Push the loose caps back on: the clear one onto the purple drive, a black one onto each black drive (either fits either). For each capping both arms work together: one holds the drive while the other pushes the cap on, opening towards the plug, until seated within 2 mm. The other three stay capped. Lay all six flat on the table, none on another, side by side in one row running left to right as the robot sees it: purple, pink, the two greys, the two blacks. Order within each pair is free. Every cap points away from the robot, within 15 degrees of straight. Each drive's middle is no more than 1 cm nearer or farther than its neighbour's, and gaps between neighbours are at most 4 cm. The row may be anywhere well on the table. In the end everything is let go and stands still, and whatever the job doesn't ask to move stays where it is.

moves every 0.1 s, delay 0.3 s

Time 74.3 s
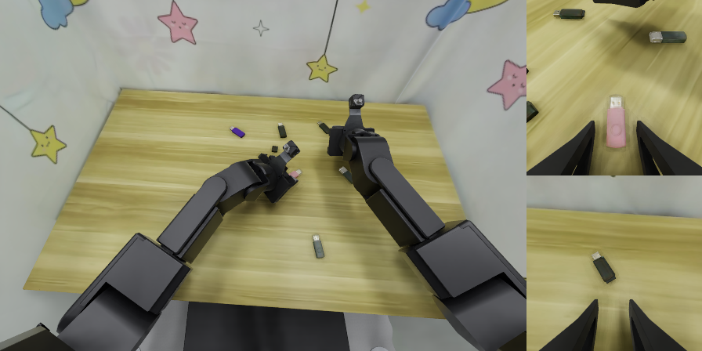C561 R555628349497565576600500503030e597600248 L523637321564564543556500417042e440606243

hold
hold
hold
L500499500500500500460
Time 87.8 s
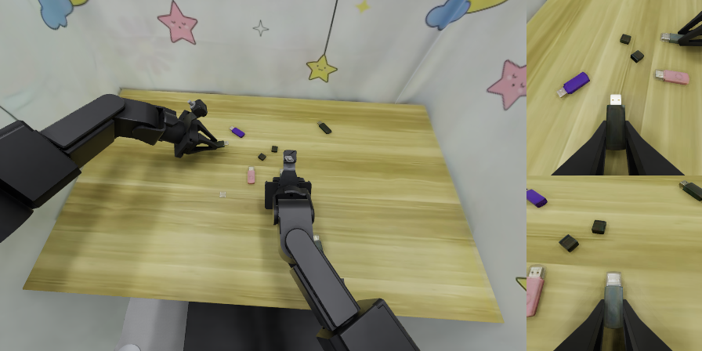C561 R518637319499565576600500501017e561612220 L476627340574565516521500402018e404566274

L503501500
L504501500
L504501499
L505502499
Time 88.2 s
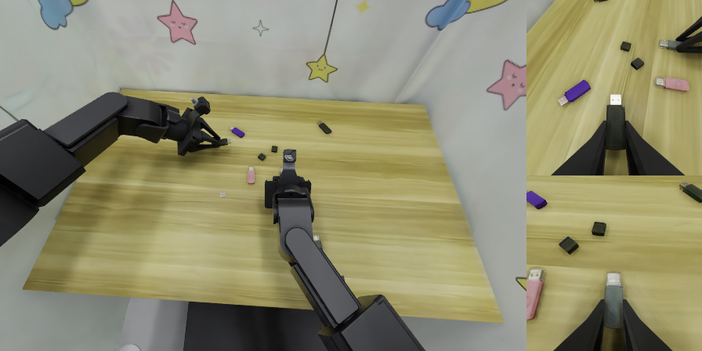C561 R518637319499565576600500501017e562612221 L476627340574565516521500402018e405567274

L503502498
L501502498
L500501498
hold
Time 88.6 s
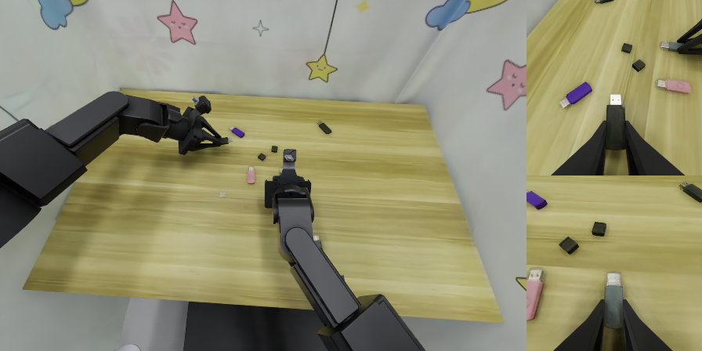C561 R518637319499565576600500501017e562612221 L477627341575565516521501402018e405567274

hold
hold
hold
R500499501500500501520
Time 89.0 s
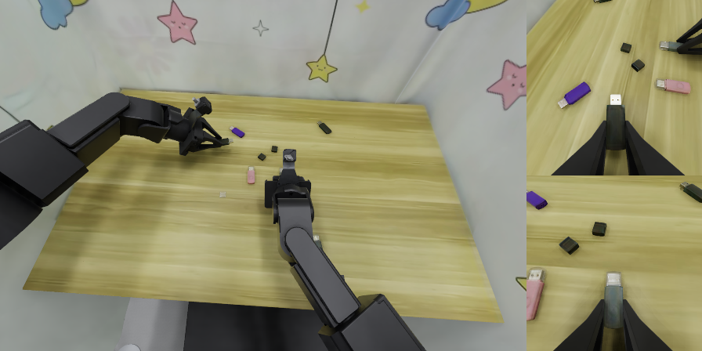C561 R518637319499565576600500501017e562612221 L477627340575565516521500402018e405568274

R500499501500500501520
R501499500500500500518
hold
hold
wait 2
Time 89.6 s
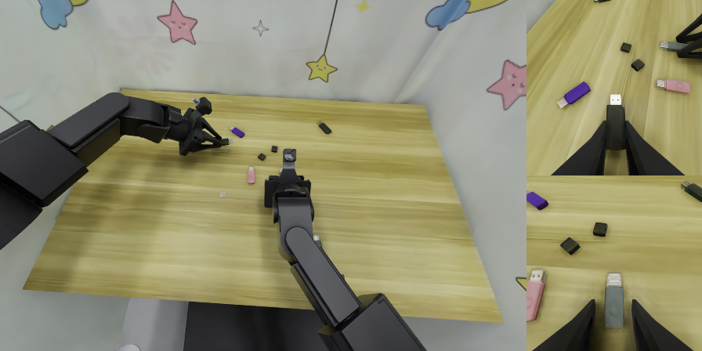C561 R518637319498565576600501502035e563612221 L477627340574565516521500402018e405568274

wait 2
R501492500
R500484500
R499477503502499500500
R495473506503497501500e509499514
R492479512503489500500e524497523
R490485516503480500500
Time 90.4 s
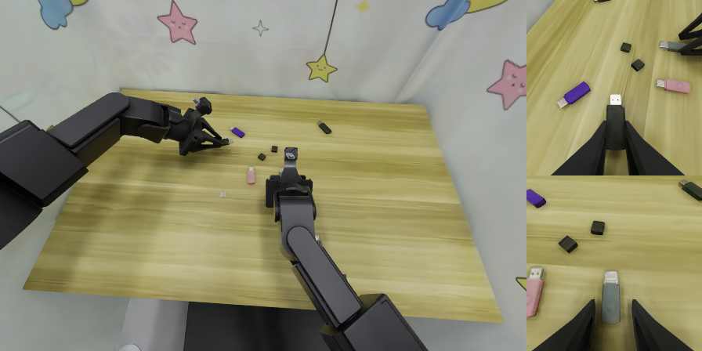C561 R518635319498567574600501502035e565611223 L477627340574565516521500402018e405568274

R490491518502476500500
R488493520502475500500
R487492523503474500500
R488495523502474499500
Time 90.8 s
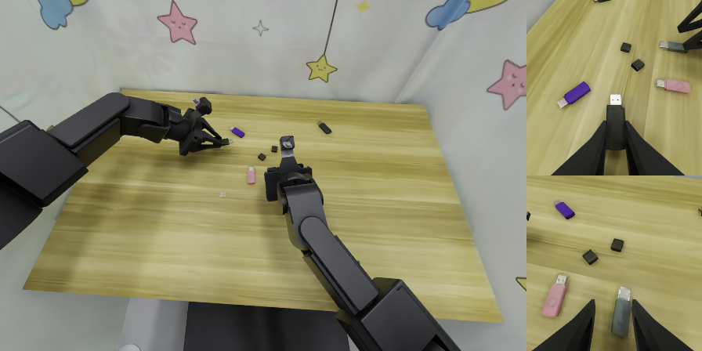C561 R514631322479567571596502526035e574610232 L477627340574565516521500402018e405568274

R491500521501474498500
R490501521500474499500
R493503519500478498500
R495505517500483498500
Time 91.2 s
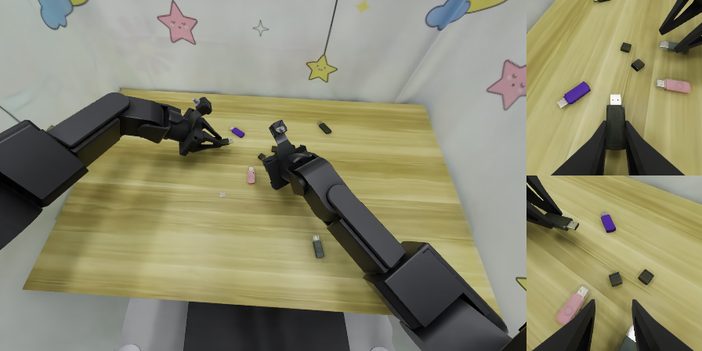C561 R507627330451564559578502563035e586604247 L477627340574565516521500402018e405568274

R496512509499490499500
R497516507499496500500
R498519502
R498519501
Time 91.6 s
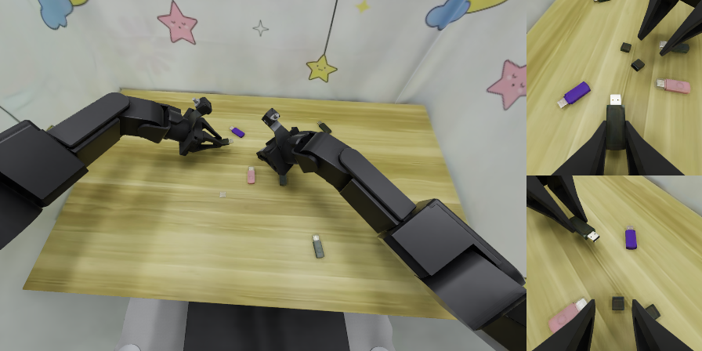C561 R504627336438564546559500581035e591598260 L477627340574565516521500402018e405568274

R497510501
R497504500
R495499500
R495499500
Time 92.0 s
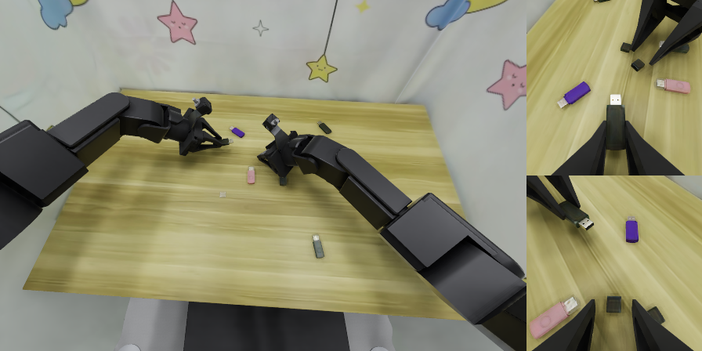C561 R505634336437564544559502581035e591597261 L477627340574565516521500402018e405568274

R495499500
R495499500
R496499500
R497499500
R497499500
R497499500
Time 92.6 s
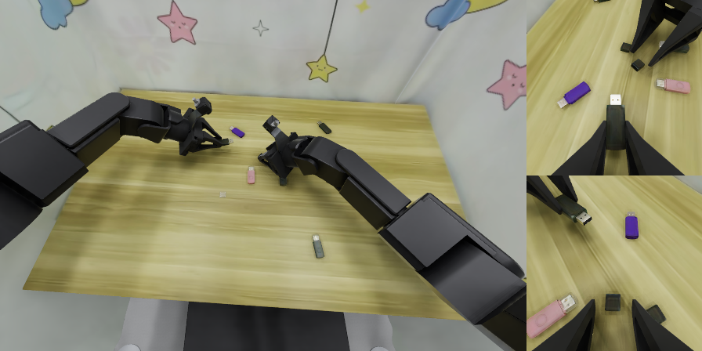C561 R504634336438565544558501581035e591597261 L477627340574565516521500402018e405568274

R498499500
hold
hold
hold
R500502501
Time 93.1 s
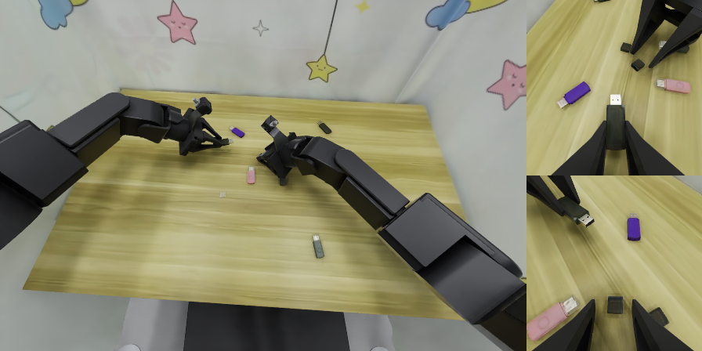C561 R504634336437564544558501581035e590597261 L477627340574565516521500402018e405568274

R500505500
R500507500
R500508499
R500509499
R500509498
R500506498
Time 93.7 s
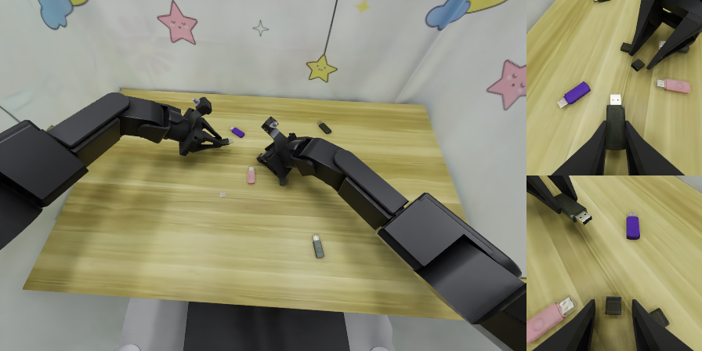C561 R504636336437564544558501581035e590597262 L477627340574565516521500402018e405568274

R500503498
R500503498
R500503498
R500503498
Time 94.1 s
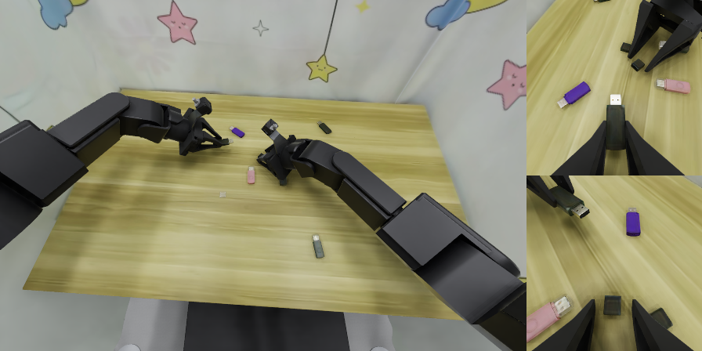C561 R504637336437564545558501581035e590597262 L477627340574565516521500402018e405568274

R500503498
R500503498
R500502499
R500501499500500499465
R500501500500500499465
R499500498500499500479
R499500499500500500487
R501500499500500500487
R500500499500500500487
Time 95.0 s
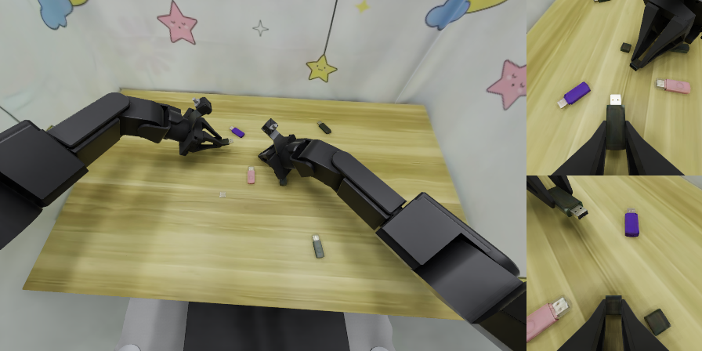C561 R504637337437564545558500581014e590597262 L477627340574565516521500402018e405568274

R501490499
R500479499
R498473503501494503490
R494469506503488507490
R500480516504483507490
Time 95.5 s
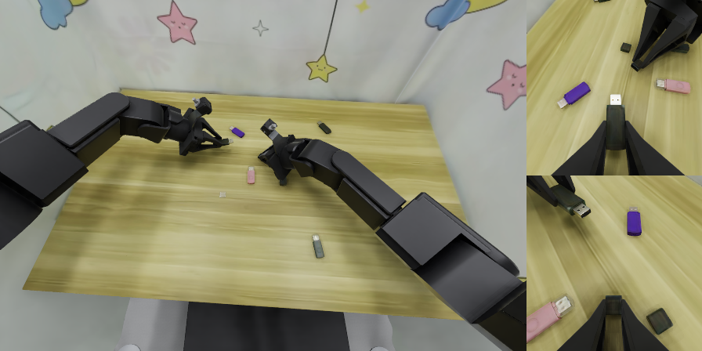C561 R504636336439566543558500582014e590596263 L477627340574565516521500402018e405568274

R503491519504478507490
R505504519502477505490
R505508518502478505490
R504508518502480504490
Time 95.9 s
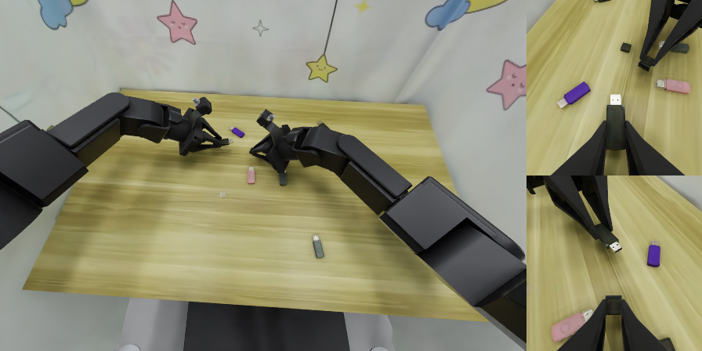C561 R497627335420555525531502595014e590590272 L477627340574565516521500402018e405568274

R497504515500481504490
R492501512500487503490
R493500511500494501490
R493500507
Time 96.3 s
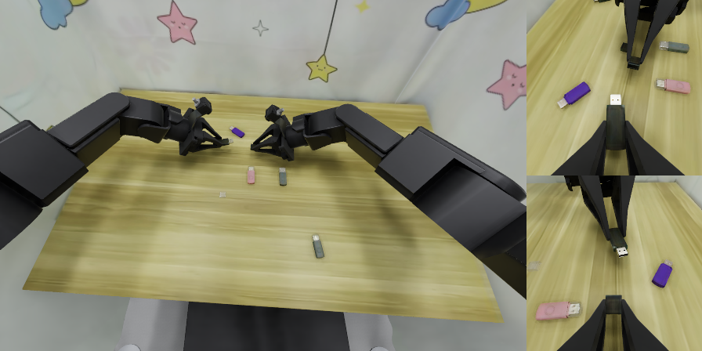C561 R497629339411546497497500600014e586578288 L477627340574565516521500402018e405568274

R489500505
R485496503
R483493502
R490492504
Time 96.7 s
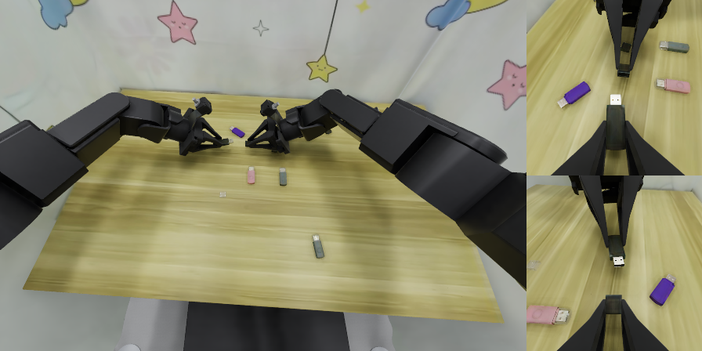C561 R494630341411545492492501600014e578572296 L477627340574565516521500402018e405568274

R495492504
R499493505
R499493505
R499493505
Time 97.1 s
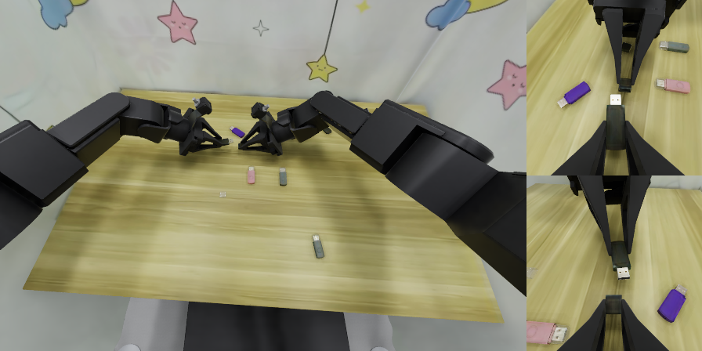C561 R490630340412546491491501600014e575572296 L477627340574565516521500402018e405568274

R499493505
R499493504
R499495503
R499497501
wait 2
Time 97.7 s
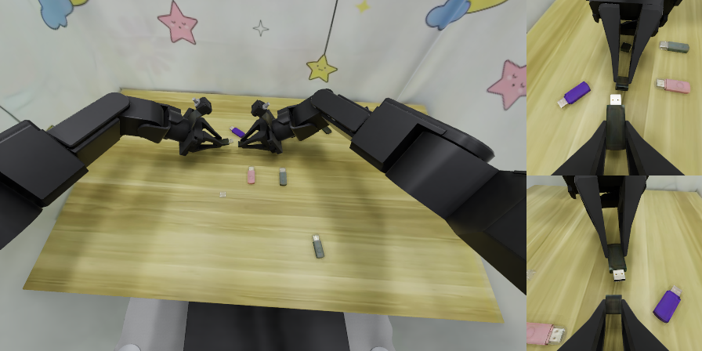C561 R490629341411546492491501600014e575572296 L477627340574565516521500402018e405568274

hold
R498498500
R497498501
R496498500
R495497500
R493496500
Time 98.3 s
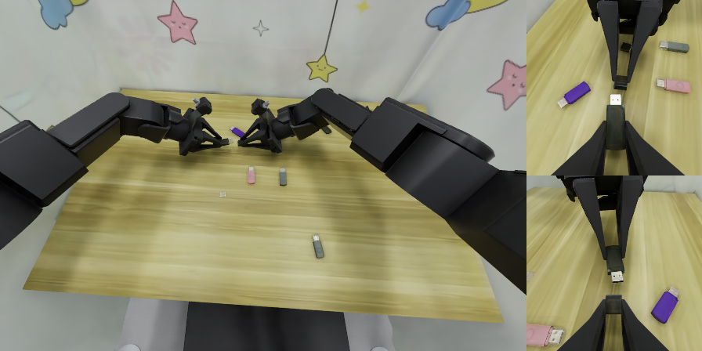C561 R490629342411545492492501600014e575571296 L477627340574565516521500402018e405568274

R493496500
R493496500
R494496500
R494497500
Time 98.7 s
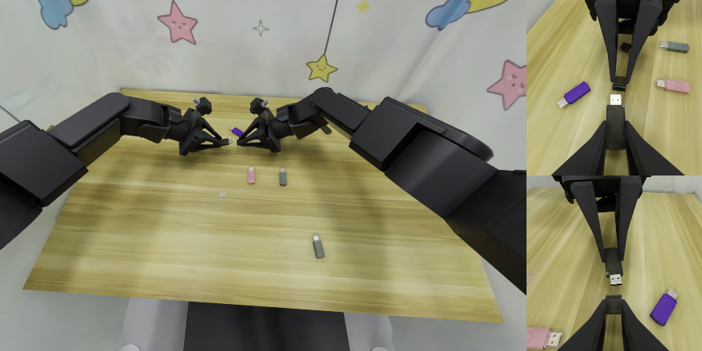C561 R489628342411545492492501600014e574571297 L477627340574565516521500402018e405568274

R494498499
R494499499
R495499499
R496499499
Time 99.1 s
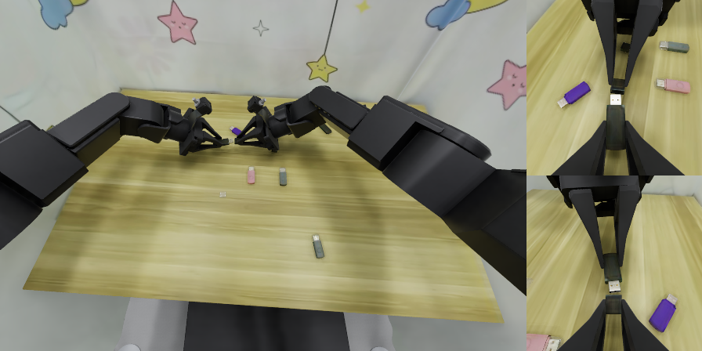C561 R487627342411545492492501600014e573571297 L477627340574565516521500402018e405568274

R497499499
R496499499
R496499499
R497499499
R497499499
R498499499
R498499499
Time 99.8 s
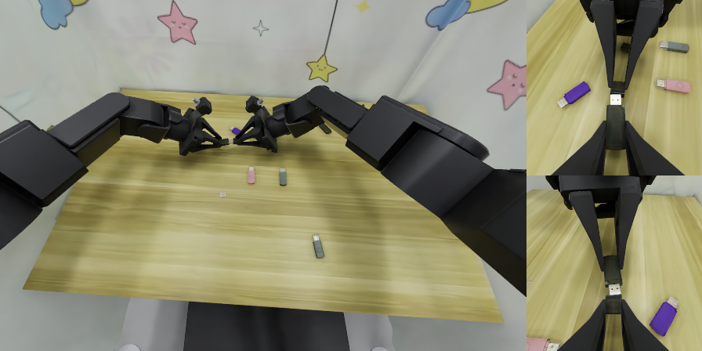C561 R487627342411546492492500600014e573571297 L477627340574565516521500402018e405568274

R498499499
R498499499
R498499499
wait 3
R500500500
R500499500
R499499501
R499498502
R499498503
R499497504
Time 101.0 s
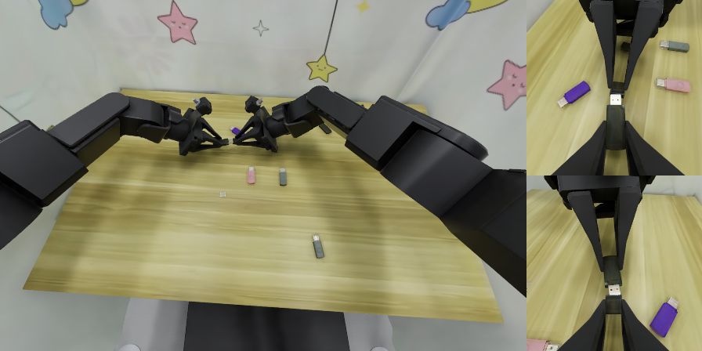C561 R486627342411546493492501600014e572571297 L477627340574565516521500402018e405568274

R500497504
R500498503
R500498503
R499498502
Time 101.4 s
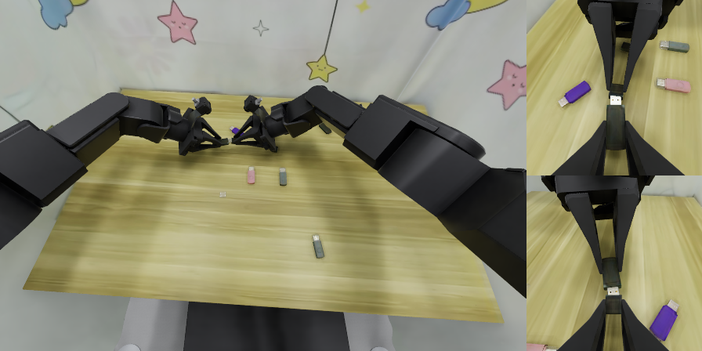C561 R486627342411545492492501600014e571571297 L477627341574565516521500402018e405568274

R498498502
R498498502
R499498502
R499497502
R499497502
R499497502
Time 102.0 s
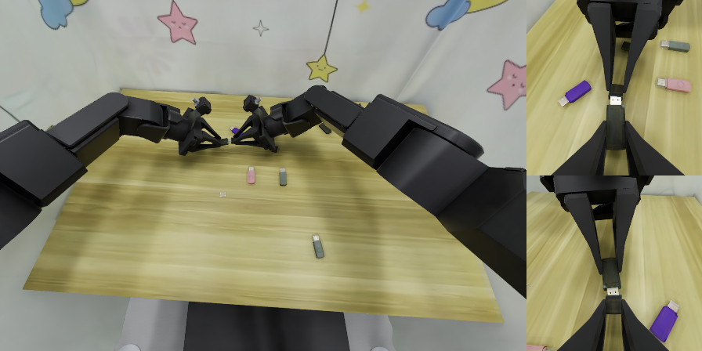C561 R485627342411545492492502600014e571571297 L476627341574565516521500402018e405568274

R499497501
R499498501
hold
hold
R499499500501499499490
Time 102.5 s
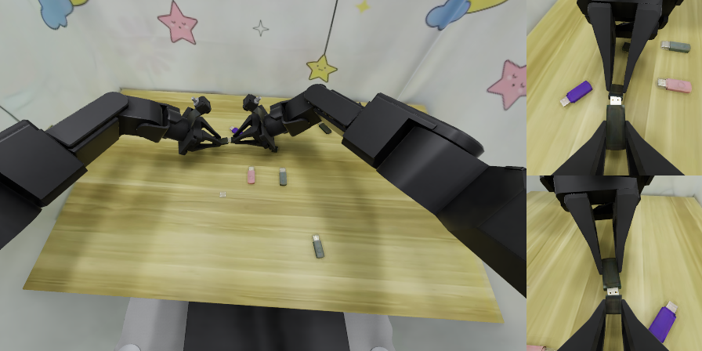C561 R485627343411546492492501600014e571570298 L476627341574565517521501402018e405568274

R499499500501498498490
R498499499501497495490
R498500499501497494490
R497500499501497494490
R497501498501496493490
R496500498501495493490
R495500498501495493490
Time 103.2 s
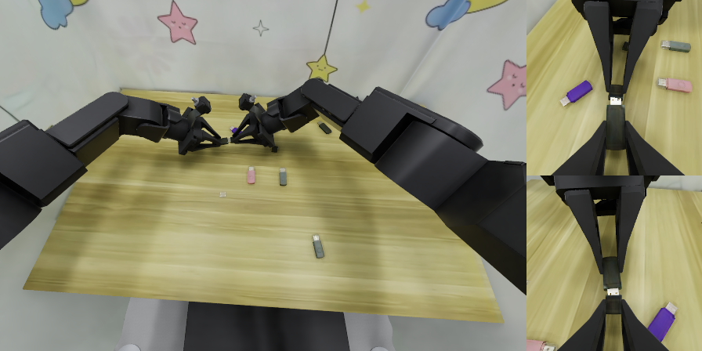C561 R485627343416553489487500599014e569568299 L476627341574565517521501402018e405568274

R494500498501496493490
R493500498500496494490
R492501497500498498490
R493501499
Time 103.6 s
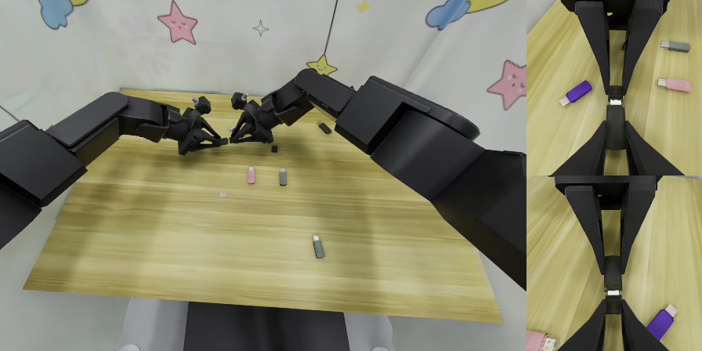C561 R484627343423562486481499598014e566565301 L476627341574565517521501402018e405568274

R493501497499500502490
R492501496 L502500499
R492501496 L502500499
R493501496 L503500499
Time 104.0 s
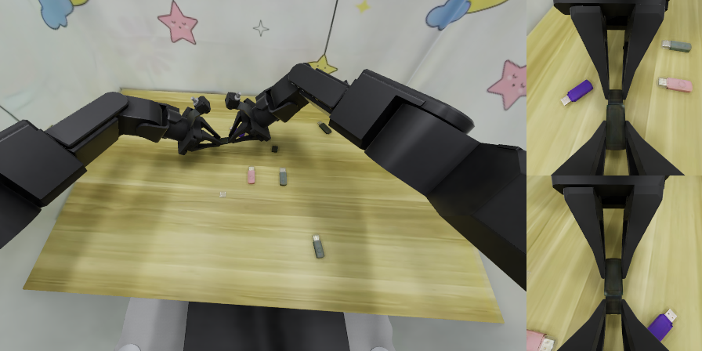C561 R483627343425564485479499598014e564564302 L476627341574565517522501402018e405568274

R494501496 L504500499
R494501496 L504499499
R494501496 L504499499
R494500496 L504500499
R494500496 L504499499
R494500496 L504499499
R498500497499499501531 L504499499
R501500497499499501531 L504499499
R509501499499499500525 L504499499
R523506503499501498506
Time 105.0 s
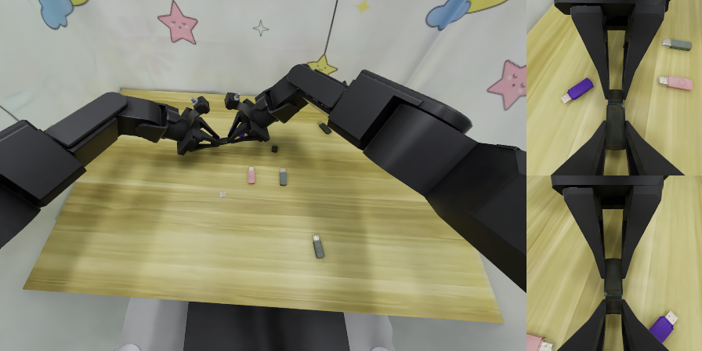C561 R482627342424563485479499598019e563563303 L476627341574565517522500402018e405568274

R533510505499502497500 L496500499500499500490
R541511507499502497500 L493500498
R546512509499508496500 L500501495500493500490
R545511510499514496500 L506501494500487501490
